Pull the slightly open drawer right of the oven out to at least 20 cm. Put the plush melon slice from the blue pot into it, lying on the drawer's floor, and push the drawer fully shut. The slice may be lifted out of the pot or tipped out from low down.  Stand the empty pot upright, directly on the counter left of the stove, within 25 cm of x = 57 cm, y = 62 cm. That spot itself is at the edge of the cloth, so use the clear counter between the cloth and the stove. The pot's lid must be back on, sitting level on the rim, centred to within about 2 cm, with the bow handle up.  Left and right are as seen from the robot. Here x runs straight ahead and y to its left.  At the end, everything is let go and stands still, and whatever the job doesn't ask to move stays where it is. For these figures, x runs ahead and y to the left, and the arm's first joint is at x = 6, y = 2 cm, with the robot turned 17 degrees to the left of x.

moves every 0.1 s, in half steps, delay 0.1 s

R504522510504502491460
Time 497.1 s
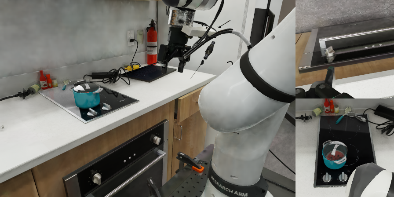C523 R527554432489599496425489435088e581460328

R508546523508504482460
R515584541516506468460
R521614554521508455466
R526636563522510446476
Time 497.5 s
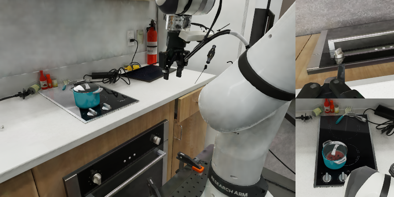C523 R529560436498600500423499436062e577459331

R526644567523510445485
R529646575524510443495
R530644580526510444500
R533636587526512444500
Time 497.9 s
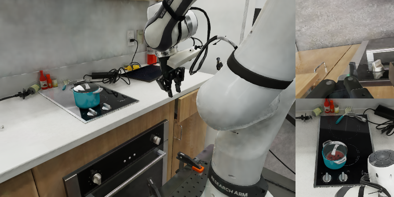C523 R534580444527595512425529441042e563456346

R534628596525512445500
R538616607527512446500
R544610614528512444500
R553598617536500454500
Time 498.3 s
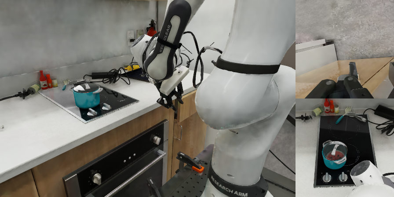C523 R541598455554582522434556450042e548460368

R551590621544488466500
R560578620549478475500
R566566616552472480500
R570556618552470485500
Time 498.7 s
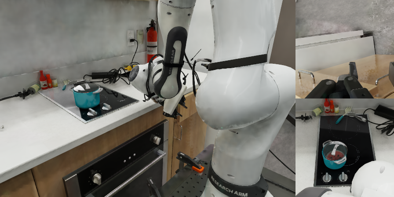C523 R550611471566563541450577461042e537470387

R572552619553468487500
R575546622553468487500
R580538626554466486500
R581536629554466484500
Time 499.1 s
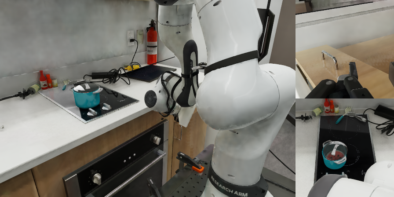C523 R563618487561544566462589476042e532481398

R580538631554466484500
R581540629554466486500
R581544627551466487500
R576542618547466487500
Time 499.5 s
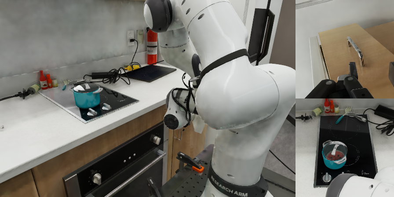C523 R577621504551518584474596496042e529498409

R570540612544468488500
R557536597539472490500
R545532584534476492500
R523522559521482496500
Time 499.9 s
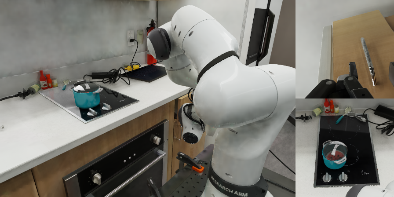C523 R588625518539496592480597513042e531517419

R508514538512488498500
R496504524506492500500
R493496517504496500500
R495492511
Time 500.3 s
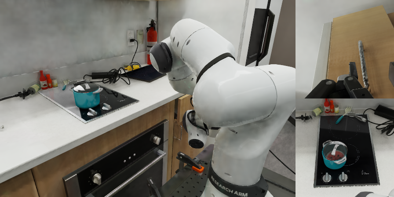C523 R591629523535490593481597518042e533527422

R497494507
R498496504
hold
hold
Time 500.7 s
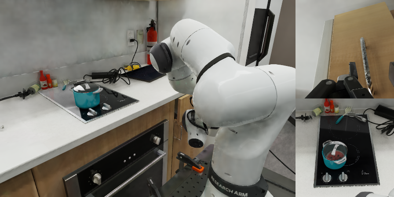C523 R590628524534489593481596519042e533527422

hold
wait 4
R505498519
R511496537
R518494562
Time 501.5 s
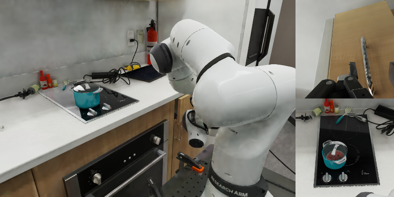C523 R590627525533488594481596519042e534528422

R523498579
R524500582
R523502581e518534508
R516506565e511534505
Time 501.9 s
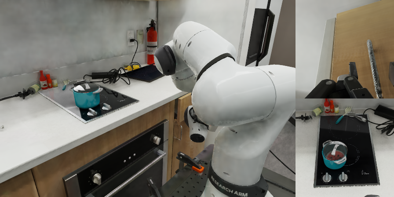C523 R593625535533487593479595521042e537530423

R507510555494500498500
R501514535
R500516520
R501514509494504498500
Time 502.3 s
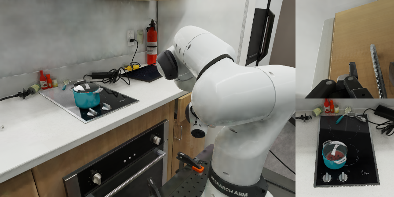C523 R595624542532487594479595521042e539533424

R502512505494504498500
R500506504496504498500
hold
hold
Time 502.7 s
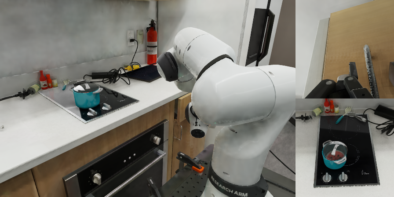C523 R594626543532488594479596519042e539534424

R503498497
R503500497
hold
hold
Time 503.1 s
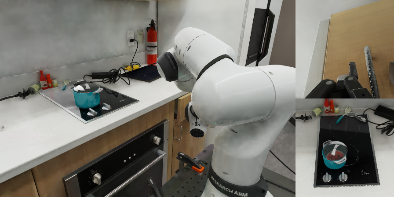C523 R595626543533488594480596519042e539534424

hold
R499500497500500500460
R499500497500500500460
R499500497500500500460
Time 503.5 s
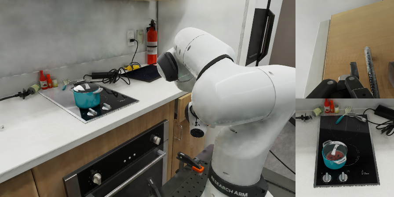C523 R595626543533488594480596519035e539534424

R499500497500500500470
R499500497500500500479
R499502497498500499489
R497504497498500499491
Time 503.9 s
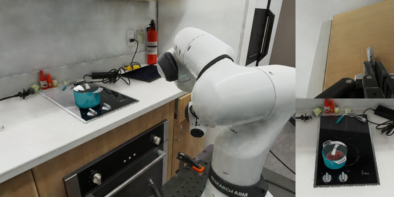C523 R595625543534488593480596520009e539534424

R497504497498500499491
R497504497498500499491
R497504497
R497504497
R497504497
R497504497
R513504484
R528504468
R553504446
R577504424
R595504407e493492497
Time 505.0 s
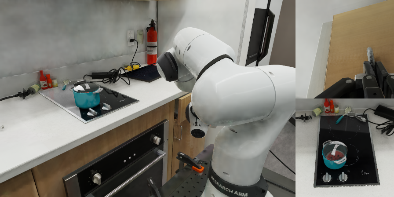C523 R597625542534487593481596520009e539534424

R605504399e492496499
R608504396
R605504399
R601504403500496506491
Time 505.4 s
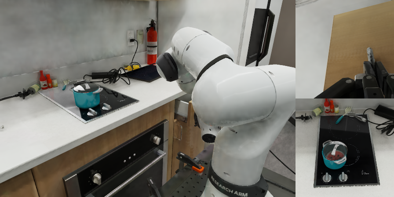C523 R610625530534488593483597519009e538533424

R598504406500496506491e498522499
R588504413502496505491e496528500
R581504421502496505491
R566504436502496505491
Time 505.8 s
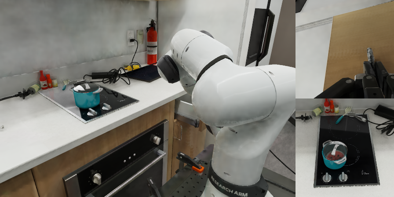C523 R623625518535488593483597519009e539534424

R552504448502494505491
R532504466502494505491e494528498
R517504481502494505491e492522499
R506504490502494505491
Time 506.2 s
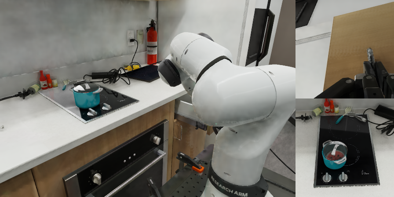C523 R631625511536488593483597519009e539537424

R500504496502494505491
R500504496502494505491
R500504496502494505491
R500504496502494505491
R500504496502494505491
R500504496502494505533
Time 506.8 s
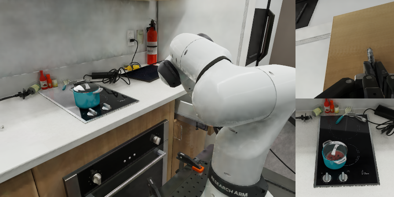C523 R631625510535488593483597519009e539537424

R500504496502494505533
R500504496502494505532
R499494502504494506523
R504480506497500501514e476498494
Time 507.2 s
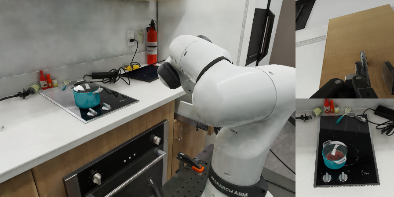C523 R632628508535490593481597517032e538539424

R510470502489508495505e469478491
R523468492475518492500
R530466480465526490500
R530460469458532487500
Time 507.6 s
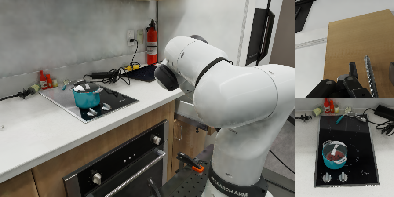C523 R634626508538496593484598511042e534538422

R525456465452536484500e465398481
R500444448465534490500e460390472
R474436433478530495500
R448434418501528513500
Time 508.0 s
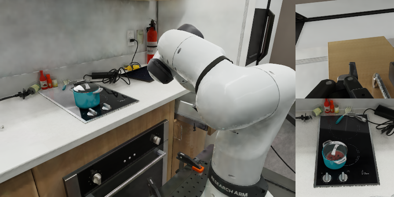C523 R638621504551510585490599494042e527529419

R435436406517530531500
R428434403530532543500
R423434403537532552500
R419434403542532554500
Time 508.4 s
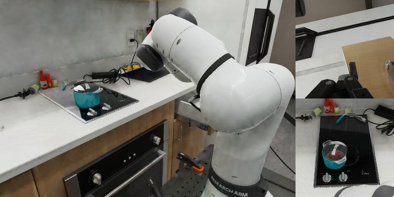C523 R631612492560510579478597505042e519516413

R418434405544530555500e533326427
R417432407547530554500e546326422
R417428409549530553500
R407426422548532552500
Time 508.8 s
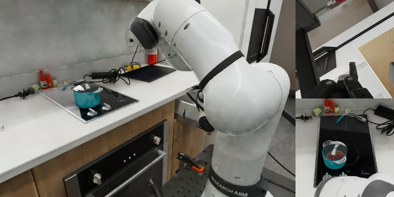C523 R620605480569510572457585530042e517499404

R393428434545532553500
R371438461520530545500
R356444481497528538500e599358392
R348452500479526530500e602378402
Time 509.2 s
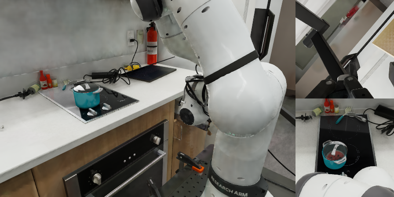C523 R605597471576513563446566552042e521482392

R346456512468526530500
R347456519464524528500
R346456527464522528500
R344456526453514519500
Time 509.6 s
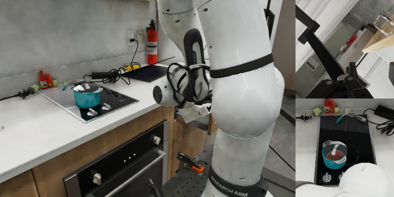C523 R583593471582529549445565553042e529470381

R345458524441506512500
R347458519435494510500
R350454516435488510500
R351450509439482516500
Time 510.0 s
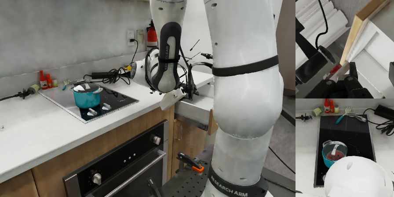C523 R559590473581547535442573537042e531467377

R352446506442478519500
R352442501445474523500
R352438497449472524500
R351438494451470525500
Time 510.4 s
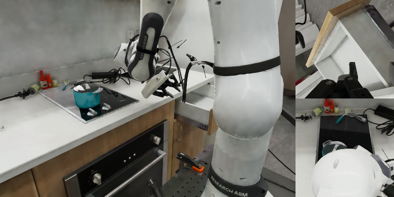C523 R536587472572563527432573510042e531466374

R352438492453468524500
R352438492455466525500
R350440490455464525500
R350440492466474529500
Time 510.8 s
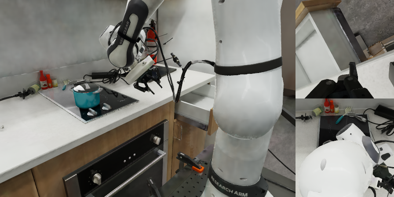C523 R514582470560577521424563484042e531465372

R352440492475486533500
R351440494482494534500
R350442496484498534500
R349444498485500535500
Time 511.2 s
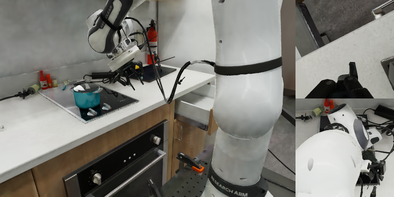C523 R491576466545588515416547472042e529465371

R346448501485502535500
R346448501487502536500
R345450503487502536500
R348450502487502536500
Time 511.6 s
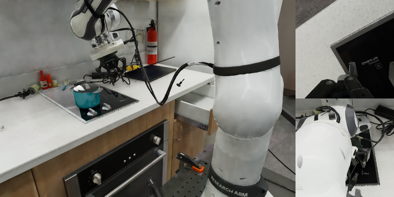C523 R469571463529595509408530473042e526467372

R350448502487502536500
R363450506489500532500
R376452507490500530500
R397456509489498526500
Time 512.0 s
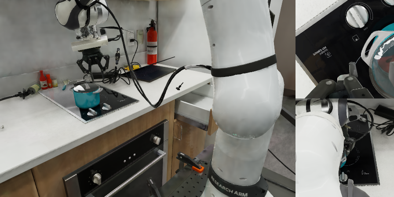C523 R448566460512599504404513476042e522470374

R412460509491498522500
R441466512494496515500
R464470513495496511500
R479474513497496507500
